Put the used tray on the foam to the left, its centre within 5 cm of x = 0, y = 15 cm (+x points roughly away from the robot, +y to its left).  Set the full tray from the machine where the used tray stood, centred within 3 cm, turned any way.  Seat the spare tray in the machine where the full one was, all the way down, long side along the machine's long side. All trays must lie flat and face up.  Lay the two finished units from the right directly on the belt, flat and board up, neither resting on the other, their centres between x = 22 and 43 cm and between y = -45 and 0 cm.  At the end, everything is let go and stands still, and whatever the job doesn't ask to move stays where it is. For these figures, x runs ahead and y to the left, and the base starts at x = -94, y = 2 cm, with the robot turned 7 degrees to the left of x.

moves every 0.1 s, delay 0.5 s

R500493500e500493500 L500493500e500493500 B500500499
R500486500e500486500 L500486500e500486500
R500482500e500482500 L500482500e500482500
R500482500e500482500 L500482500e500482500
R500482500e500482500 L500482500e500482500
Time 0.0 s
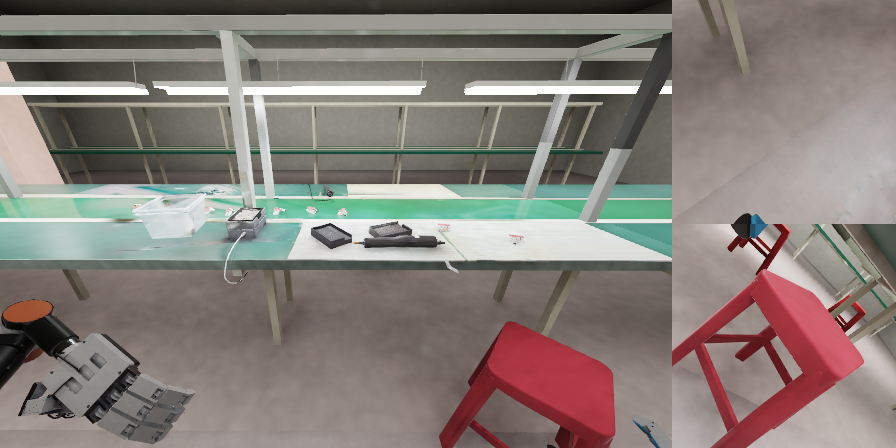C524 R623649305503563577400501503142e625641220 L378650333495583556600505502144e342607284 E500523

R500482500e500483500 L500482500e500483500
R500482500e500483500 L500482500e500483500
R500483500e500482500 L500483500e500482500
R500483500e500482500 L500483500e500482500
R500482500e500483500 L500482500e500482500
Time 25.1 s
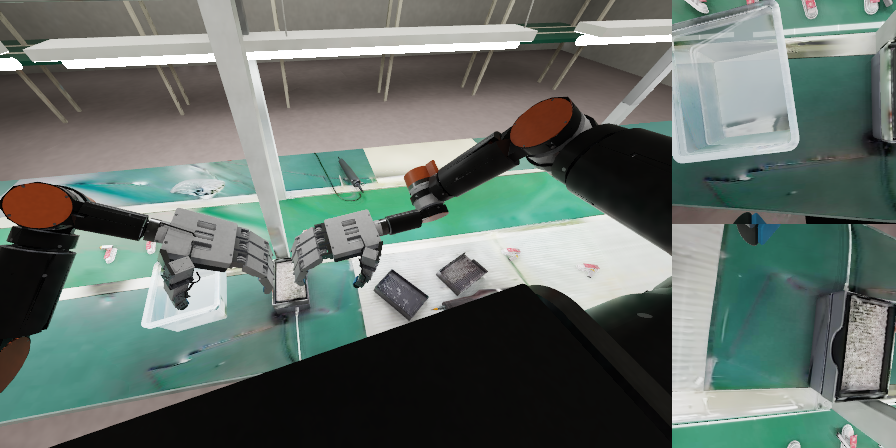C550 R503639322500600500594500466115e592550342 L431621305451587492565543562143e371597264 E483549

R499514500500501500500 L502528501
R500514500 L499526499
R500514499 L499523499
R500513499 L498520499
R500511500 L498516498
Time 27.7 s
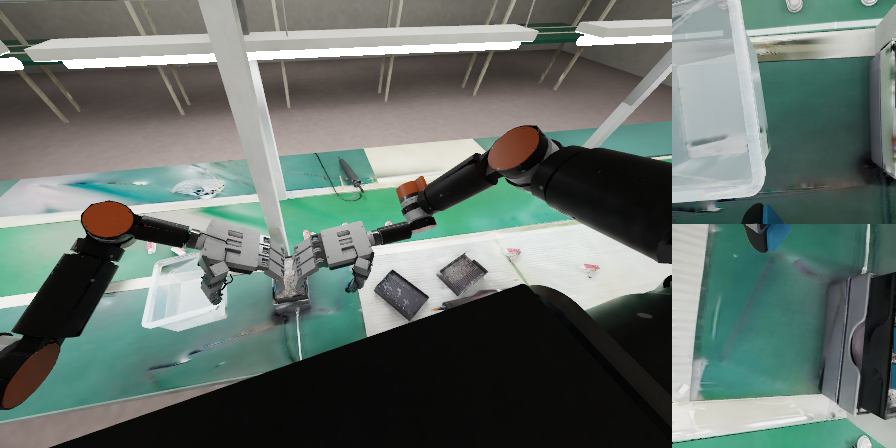C550 R500650323500600500594500465103e588561342 L437638313450586491565544562126e378601263 E483549

hold
R502500499 L501501499
R504500497 L503500497
R507501494 L505500493
R509501491 L508501491
R510501490 L509502490
R510502490 L509502490
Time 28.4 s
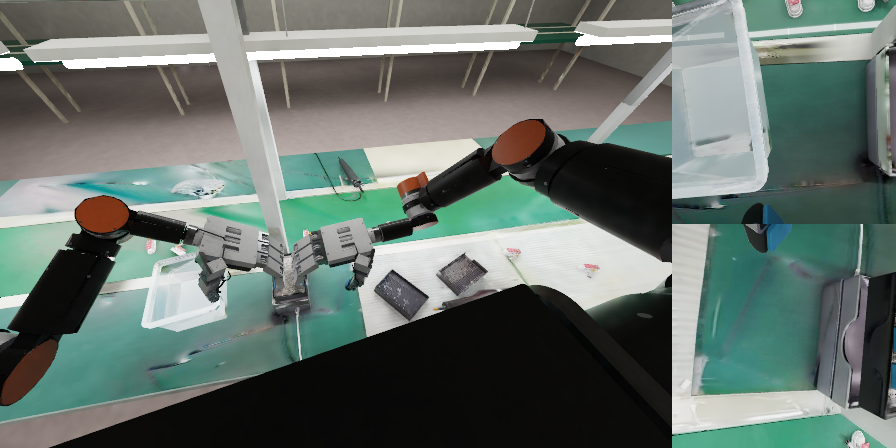C550 R500648323500600500594500465103e589558342 L437635313450586491565544562126e378600264 E483549

R507503493 L506503493
R505504495 L503504495
R503504497 L502504497
R502504499 L500504499
R501502500500500500514 L499502500500500500516
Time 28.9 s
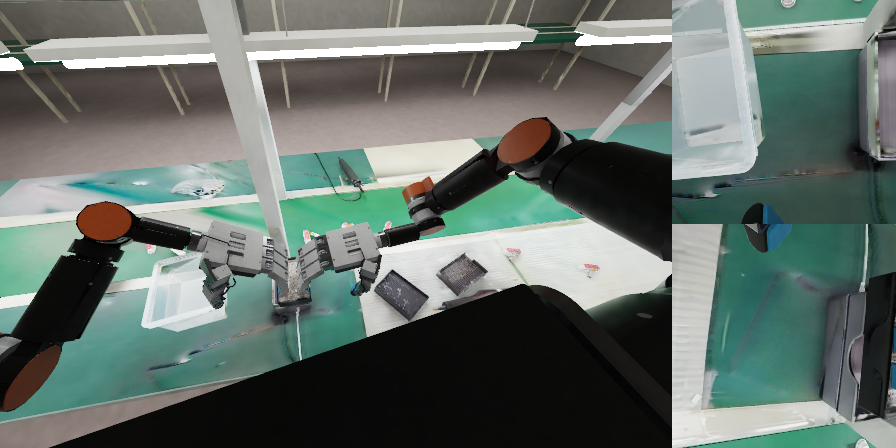C550 R504648319500600500594500465103e592558343 L441635309450586491565544562125e378602262 E483549

R500501500500500499514 L499501500500500500516
R500500500500500499505 L500500500500500500505
hold
hold
hold
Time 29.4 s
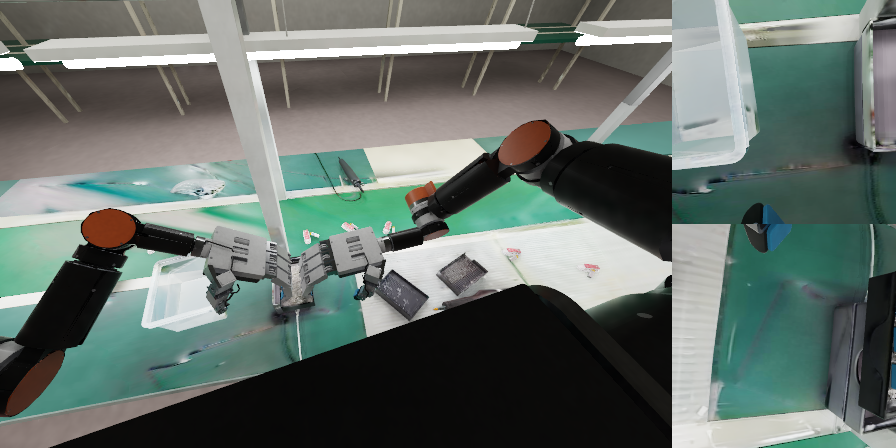C550 R506650317500600500594500465104e593559343 L443637307450586492565544562128e378604261 E483549

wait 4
R500496500 L500496500
R500491500 L500492500
R501483501 L500483501
R503477502 L500475501
R513480510500505500500 L499470499
R523486516501509500500 L497468496
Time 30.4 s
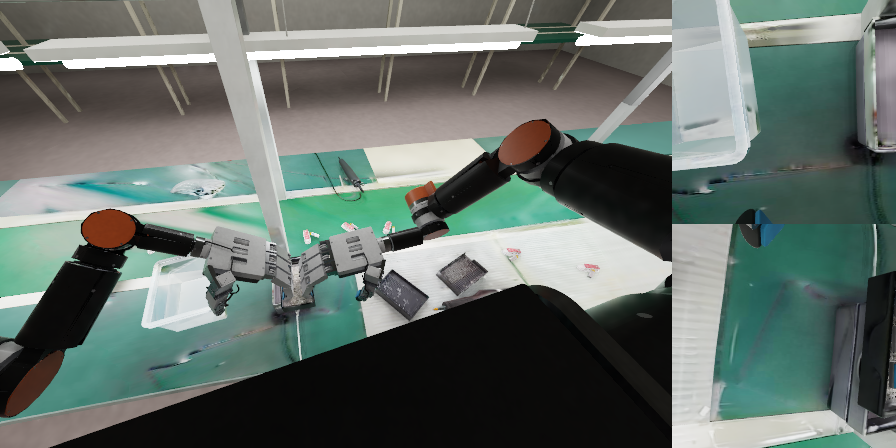C550 R506650317501600500594499465108e593558343 L442637307450586491565544562134e378604261 E483549

R537498524501514500508 L490468487
R547507532501518499508 L483468478
R553512535501520498508 L478471472
R555513536501521499506 L475473469
R554514535500521499508 L482482478
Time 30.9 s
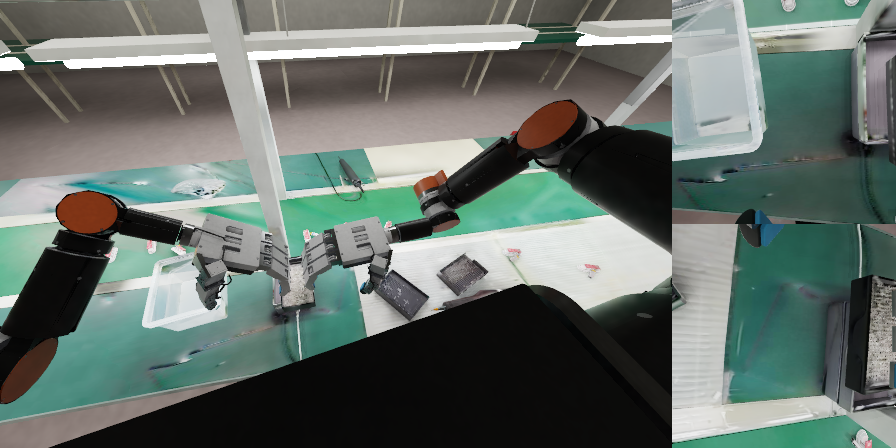C550 R510641320501600500592500461109e600551343 L442625306450586491565544562134e377599264 E483549

R554514535500521498506 L488490486
R554514534500521498508 L494495493
R556514535500521498506
R555514535500520498508
R554513535501520498506
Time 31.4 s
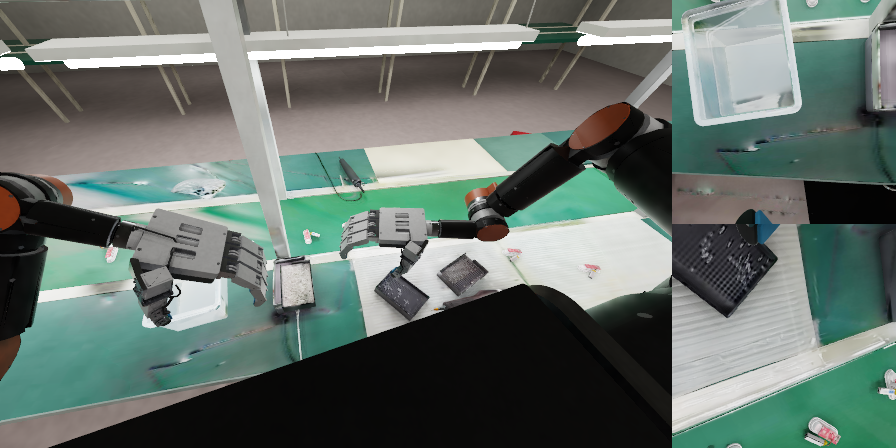C550 R536645338503600503572500431120e624552342 L432609292450586491565544562134e368595264 E483549

R551513532501519498507
R546512529500517499506
R532508520500512499505
R519505512500507499500
R509502506500503500500
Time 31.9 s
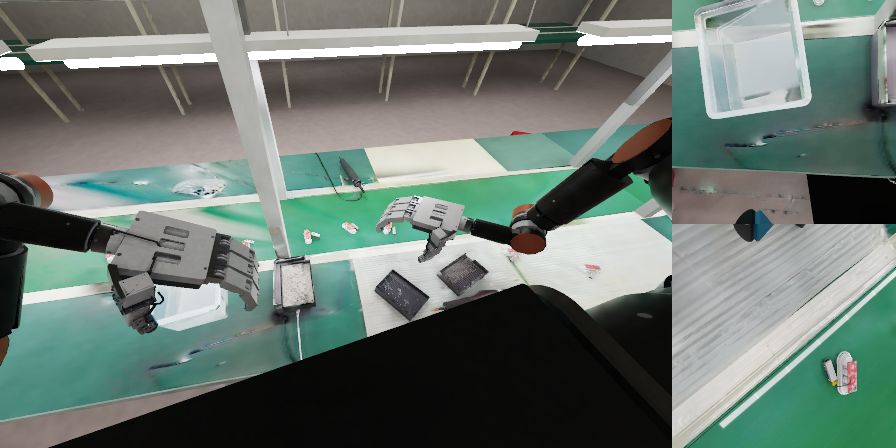C550 R566652357507600502540499408131e642555336 L430607290450586491565544562134e366594263 E483549

R502501501
hold
hold
hold
B497503502
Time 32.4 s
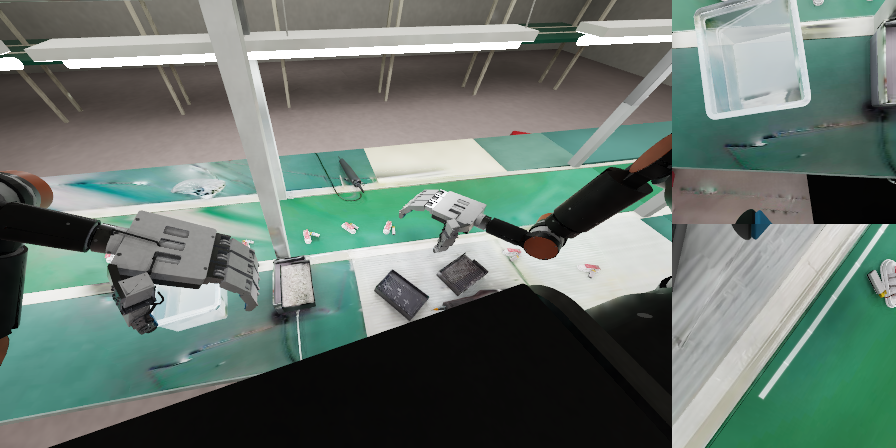C550 R583656369509600500518499402137e649558333 L430607290450586491565544562134e366594263 E483549

B492505504
B488506506
B484508507
B482508508
B481509508
B481509508
B480509508
B480509508
B480509508
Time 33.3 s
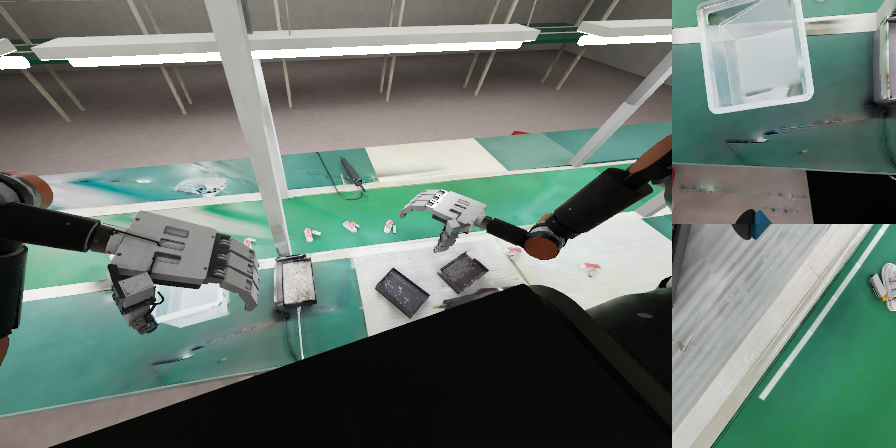C550 R584657369509600500518499402137e649558333 L430607290450586491565544562134e366594263 E483549

B480509509
B481509509
B481508509
B481508509
B481508508
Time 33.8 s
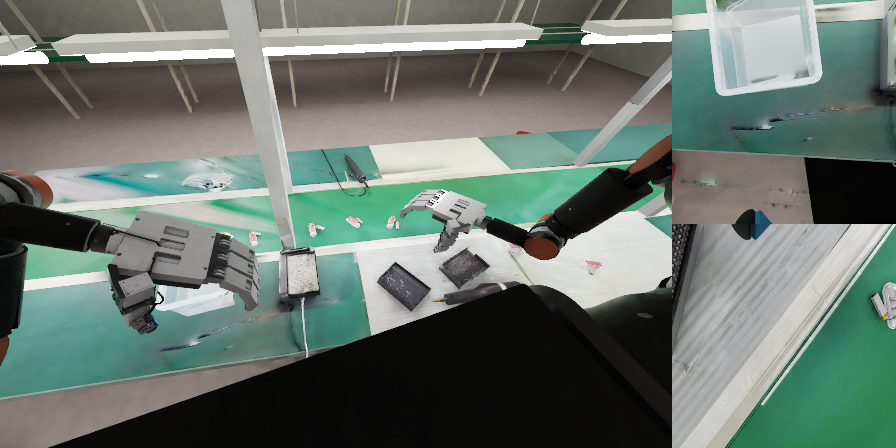C550 R584657369509600500518499402137e649558333 L430607290450586491565544562134e366594263 E483549

B481509508
B480509508
B480509508
B480509508
B480509509
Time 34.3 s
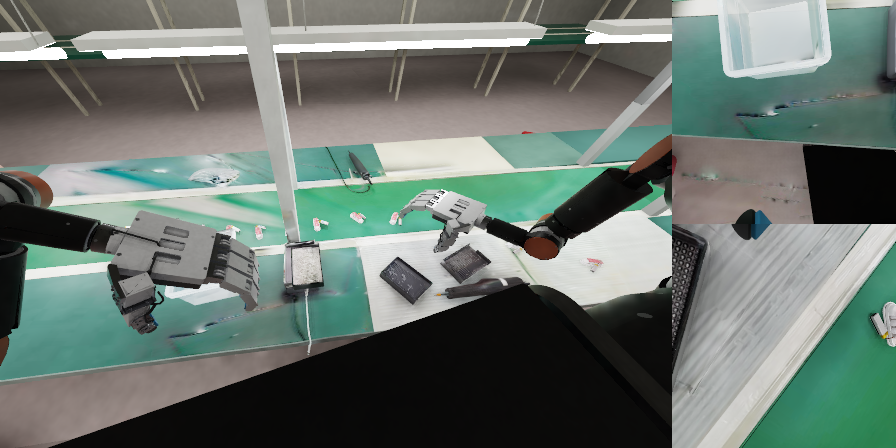C550 R584657369509600500518499402137e649558333 L430607290450586491565544562134e366594263 E483549

B481509508
B481509508
B481509509
B481509509
B480508508
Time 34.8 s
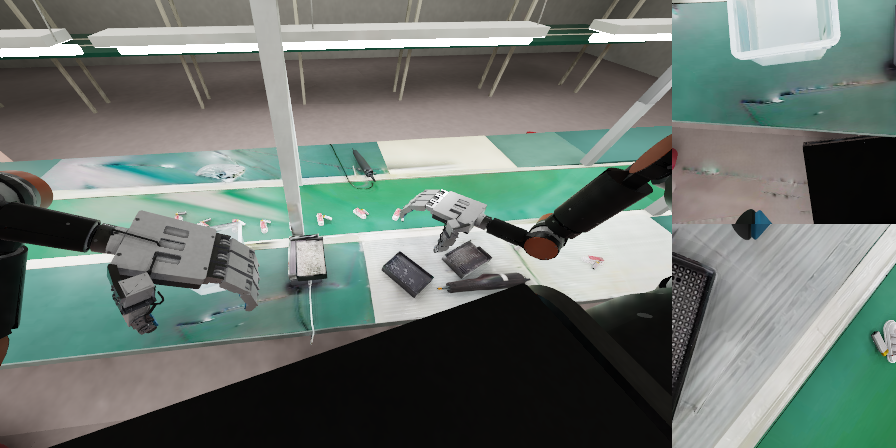C550 R584657369509600500518499402137e649558333 L430607290450586491565544562134e366594263 E483549

B480508509
B480508508
B481509508
B481509508
B481509508
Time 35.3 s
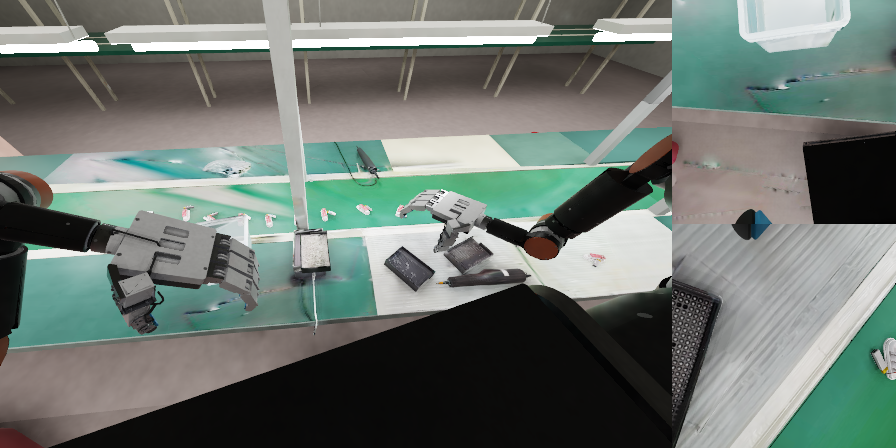C550 R584657369509600500518499402137e649558333 L430607290450586491565544562134e366594263 E483549

B481509509
B481509509
B481509508
B481509508
B480509508
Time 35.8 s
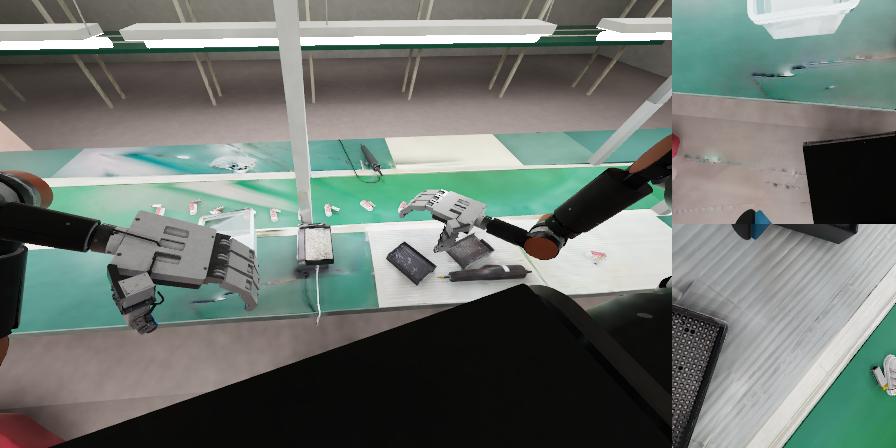C550 R584657369509600500518499402137e649558333 L430607290450586491565544562134e366594263 E483549

B480509508
B480509509
B481509509
B481509509
B481509509
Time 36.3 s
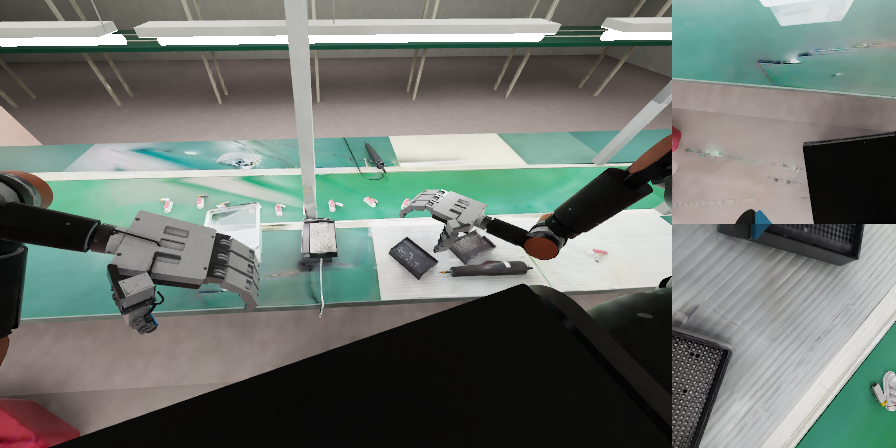C550 R584657369509600500518499402137e649558333 L430607290450586491565544562134e366594263 E483549

B481508508
B481508508
B481508508
B481509508
B481509508
